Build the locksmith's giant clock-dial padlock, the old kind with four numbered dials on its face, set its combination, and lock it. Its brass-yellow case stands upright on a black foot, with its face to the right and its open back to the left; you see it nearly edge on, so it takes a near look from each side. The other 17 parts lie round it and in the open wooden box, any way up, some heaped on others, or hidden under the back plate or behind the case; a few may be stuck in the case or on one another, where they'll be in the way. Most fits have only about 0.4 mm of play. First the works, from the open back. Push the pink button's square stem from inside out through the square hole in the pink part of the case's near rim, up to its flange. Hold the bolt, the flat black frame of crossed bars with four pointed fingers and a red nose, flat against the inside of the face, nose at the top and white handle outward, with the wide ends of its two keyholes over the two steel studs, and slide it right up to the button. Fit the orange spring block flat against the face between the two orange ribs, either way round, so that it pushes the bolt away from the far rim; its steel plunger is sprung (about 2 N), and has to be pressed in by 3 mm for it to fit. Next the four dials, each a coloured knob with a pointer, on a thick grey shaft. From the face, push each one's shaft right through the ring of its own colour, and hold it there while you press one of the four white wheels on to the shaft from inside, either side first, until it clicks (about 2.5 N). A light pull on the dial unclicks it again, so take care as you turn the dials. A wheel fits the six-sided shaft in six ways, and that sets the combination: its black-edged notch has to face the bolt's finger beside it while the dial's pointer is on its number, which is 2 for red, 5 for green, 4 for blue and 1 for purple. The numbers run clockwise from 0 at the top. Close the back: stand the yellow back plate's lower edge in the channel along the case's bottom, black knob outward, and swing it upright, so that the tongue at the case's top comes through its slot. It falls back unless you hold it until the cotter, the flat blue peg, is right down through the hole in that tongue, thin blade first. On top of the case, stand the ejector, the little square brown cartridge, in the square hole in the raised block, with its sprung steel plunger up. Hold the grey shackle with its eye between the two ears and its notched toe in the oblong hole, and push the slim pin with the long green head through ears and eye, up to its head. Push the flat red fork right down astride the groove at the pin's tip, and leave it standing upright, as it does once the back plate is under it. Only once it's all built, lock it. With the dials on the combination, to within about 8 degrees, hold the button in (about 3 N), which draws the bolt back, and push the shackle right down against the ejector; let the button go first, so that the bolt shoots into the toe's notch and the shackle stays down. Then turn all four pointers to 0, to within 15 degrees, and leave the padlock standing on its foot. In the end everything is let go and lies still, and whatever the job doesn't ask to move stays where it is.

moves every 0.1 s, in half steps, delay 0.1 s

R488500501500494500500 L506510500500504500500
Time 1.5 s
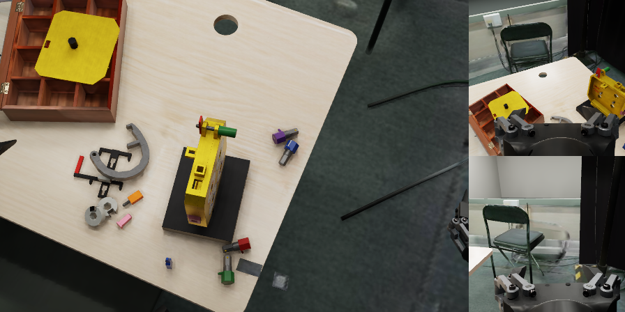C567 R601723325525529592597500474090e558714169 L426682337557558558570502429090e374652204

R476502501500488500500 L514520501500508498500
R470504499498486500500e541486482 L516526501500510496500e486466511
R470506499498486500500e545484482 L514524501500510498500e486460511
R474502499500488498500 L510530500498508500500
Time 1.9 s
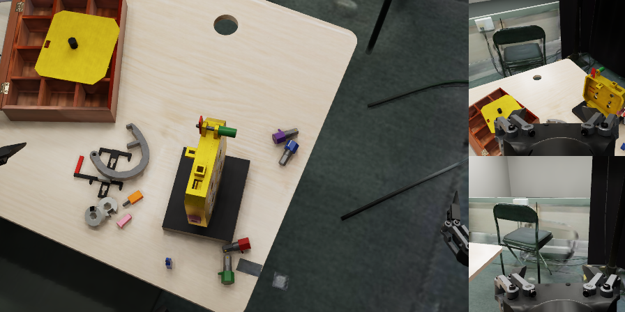C567 R596723325517529594598499482090e562713167 L429686337562556555566501425090e373649206

R474504501500488500500 L514528499500510498500
R474506501498488500500 L516528499500510498500
R478504499498490500500 L516526501500510498500e489486519
R476502501500490500500 L516524501500510496500e489486521
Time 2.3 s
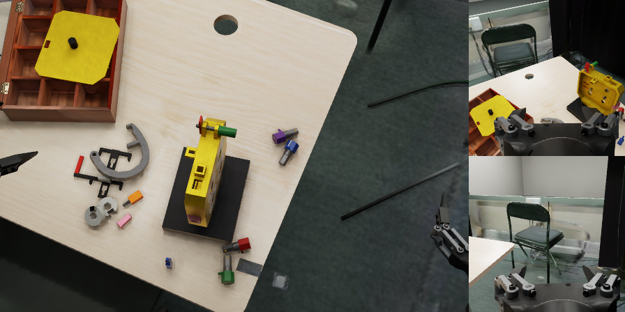C567 R592724325511530595599499489090e566711166 L432690337566555551561501420090e371647208

R476502501500488500500e528490493 L512528501500510498500
R476504499498488500500e530488495 L512528501500508498500
R480504501498490498500 L514526501500508498500
R476502501500490500500 L516524501500510498500
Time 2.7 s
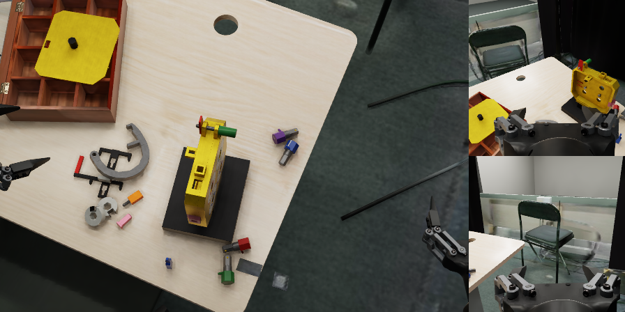C567 R587724325503530595600499498090e571709165 L436696337570554546555501416090e369645213

R476502501500490500500 L516524501500510498500
R478504501498490500500 L514526501500510498500
R478504501498488500500 L514526499500510496500
R480504501500488500500 L516526501500510496500
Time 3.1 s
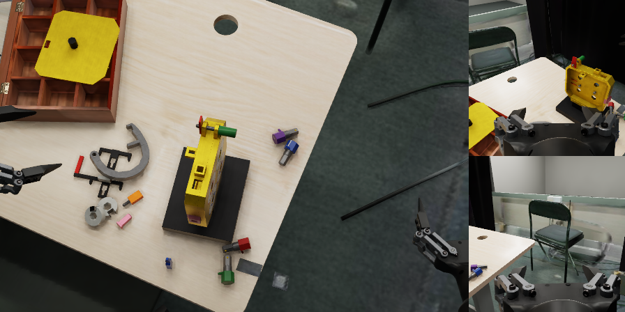C567 R582724325495531595600499505090e573708165 L440700337575552541548500412090e368646218

R480504501500490500500 L514528501500510498500
R484504499498494500500 L510518502500508500500
R484502501500492500500e520492499 L510518502500506498500
R478500501500490500500e524490501 L514520501500508498500
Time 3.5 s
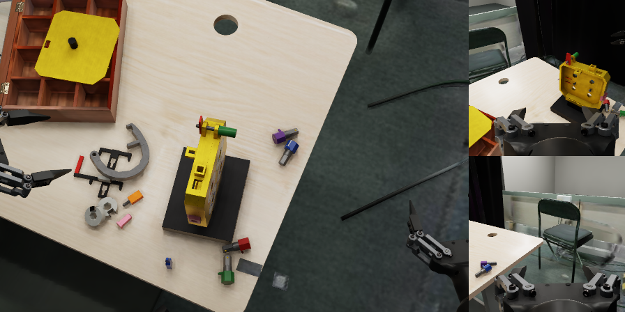C567 R579725326490531595599499510090e576708165 L442704338577552537543500410090e366646222

R478504501498490500500 L514528501500510498500
R476504499498490500500 L514526501500510498500
R478504499500490500500 L514528501500510498500
R478504501500488500500 L516526501500510498500
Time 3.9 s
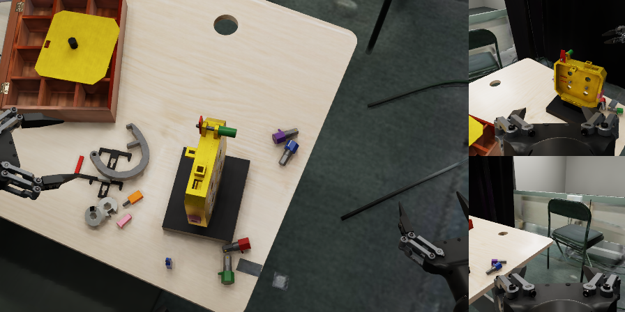C567 R575725326484531594598499517090e580706166 L445709338581550531537499407090e365646228

R480504501498488500500 L514526501500510498500
R488502501498494498500 L510518500500508498500
R484502501500494500500 L510518502500506498500
R478502499500490500500 L512522501500508498500
